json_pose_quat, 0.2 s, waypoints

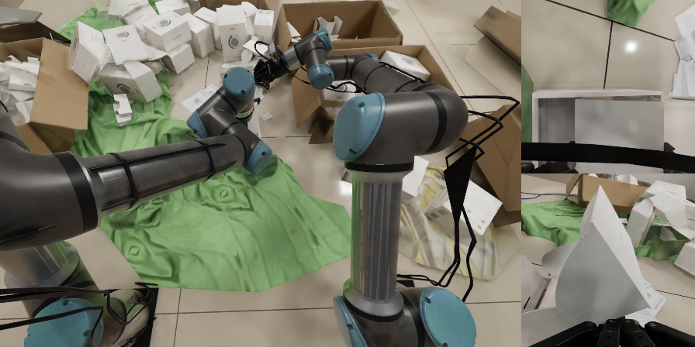R 783 22 138, 1 83 -55, 98 11 18, 0. L 608 47 101, 37 4 -93, 92 11 37, 84. Camera 69 1 751, 46 -2 -89, -3 -100 1
{"right": {"position": [0.783, 0.022, 0.138], "rotation": [0.296, -0.556, -0.683, -0.369], "gripper": 0.000}, "left": {"position": [0.608, 0.047, 0.101], "rotation": [0.127, 0.653, 0.733, 0.140], "gripper": 0.084}}

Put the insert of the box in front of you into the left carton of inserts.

{"right": {"rotation": [0.297, -0.556, -0.683, -0.370]}, "left": {"position": [0.605, 0.052, 0.173], "gripper": 0.070}}
